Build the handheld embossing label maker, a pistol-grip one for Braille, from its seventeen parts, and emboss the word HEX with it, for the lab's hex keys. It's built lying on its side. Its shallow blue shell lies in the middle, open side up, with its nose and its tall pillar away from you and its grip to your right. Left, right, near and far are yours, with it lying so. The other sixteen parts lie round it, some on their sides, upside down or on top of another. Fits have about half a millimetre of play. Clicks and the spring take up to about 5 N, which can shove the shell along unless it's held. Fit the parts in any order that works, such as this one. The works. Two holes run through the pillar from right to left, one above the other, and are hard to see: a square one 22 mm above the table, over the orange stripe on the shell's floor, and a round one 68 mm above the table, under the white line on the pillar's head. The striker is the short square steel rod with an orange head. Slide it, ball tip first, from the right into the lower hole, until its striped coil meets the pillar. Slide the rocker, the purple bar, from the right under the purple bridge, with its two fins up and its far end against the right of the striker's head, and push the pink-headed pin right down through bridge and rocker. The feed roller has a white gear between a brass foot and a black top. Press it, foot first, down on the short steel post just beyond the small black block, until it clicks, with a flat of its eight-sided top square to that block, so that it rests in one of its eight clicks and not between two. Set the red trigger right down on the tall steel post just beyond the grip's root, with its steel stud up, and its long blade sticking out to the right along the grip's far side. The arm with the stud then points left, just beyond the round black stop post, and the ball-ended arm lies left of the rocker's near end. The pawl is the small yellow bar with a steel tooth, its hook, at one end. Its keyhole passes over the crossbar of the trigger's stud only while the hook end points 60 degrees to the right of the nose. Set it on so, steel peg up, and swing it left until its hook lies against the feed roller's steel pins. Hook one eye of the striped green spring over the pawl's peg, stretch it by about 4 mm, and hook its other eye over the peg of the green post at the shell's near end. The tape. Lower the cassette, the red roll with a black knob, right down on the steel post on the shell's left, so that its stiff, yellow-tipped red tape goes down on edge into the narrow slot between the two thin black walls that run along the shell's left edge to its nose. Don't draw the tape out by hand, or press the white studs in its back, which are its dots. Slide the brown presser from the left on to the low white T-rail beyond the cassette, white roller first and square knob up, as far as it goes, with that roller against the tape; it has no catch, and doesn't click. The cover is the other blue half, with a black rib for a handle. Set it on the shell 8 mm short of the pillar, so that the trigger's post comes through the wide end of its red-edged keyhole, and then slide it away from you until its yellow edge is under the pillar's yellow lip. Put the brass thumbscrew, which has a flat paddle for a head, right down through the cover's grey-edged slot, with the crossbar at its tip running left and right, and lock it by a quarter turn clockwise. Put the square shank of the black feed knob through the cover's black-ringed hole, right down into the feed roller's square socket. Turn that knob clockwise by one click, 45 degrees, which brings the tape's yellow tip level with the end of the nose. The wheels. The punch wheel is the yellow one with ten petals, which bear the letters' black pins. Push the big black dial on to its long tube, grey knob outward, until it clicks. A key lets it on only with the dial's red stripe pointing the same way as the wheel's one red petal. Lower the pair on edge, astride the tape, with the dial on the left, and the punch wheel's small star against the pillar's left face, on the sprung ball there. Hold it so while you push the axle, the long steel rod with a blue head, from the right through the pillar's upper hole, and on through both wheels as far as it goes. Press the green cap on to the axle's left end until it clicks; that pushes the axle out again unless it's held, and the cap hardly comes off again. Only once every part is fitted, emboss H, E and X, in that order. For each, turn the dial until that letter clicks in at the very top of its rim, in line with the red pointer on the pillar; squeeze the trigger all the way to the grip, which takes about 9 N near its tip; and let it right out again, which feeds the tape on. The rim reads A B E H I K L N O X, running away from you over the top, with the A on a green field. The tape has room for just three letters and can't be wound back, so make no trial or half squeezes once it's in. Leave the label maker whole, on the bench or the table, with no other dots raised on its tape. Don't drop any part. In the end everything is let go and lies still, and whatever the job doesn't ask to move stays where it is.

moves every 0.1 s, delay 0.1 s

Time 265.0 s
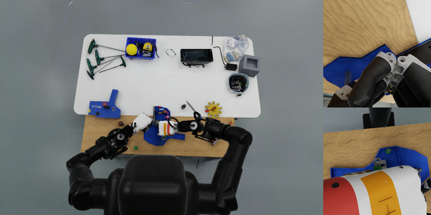C573 R511808299499594465400502509013e582713283 L488821316550585487551482584000e411751255

R478497496499488501493 L496515494e501499504
R486503498500492501493 L495508500
R492508498500495501493 L495506499
R495510497499497500493 L496506497
R495509497 L495507496
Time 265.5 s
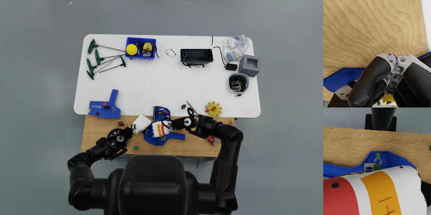C573 R505809298502593464400500494013e575716285 L488826314551585488551482584000e412751256

R497505498499498500493 L495507496
R499505498 L495507496
R499506499 L495507496e499497504
R499507498e494501501 L495507496e498497505
R499507498e494501501 L495507496498501502500
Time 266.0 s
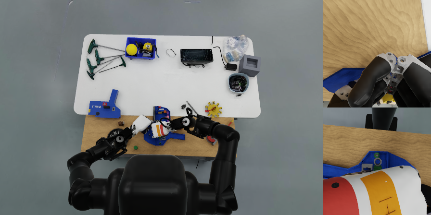C573 R504812298503593463400500493013e573718285 L488826314552584488551480584000e412750256

R500505500 L495507496
R499502500 L495507496
L495507496
L495507496
L495507496
L495507496
L495507496
L495507496
L495507496
R501500500500498500493 L495507496
R501500500500497500493 L495507496
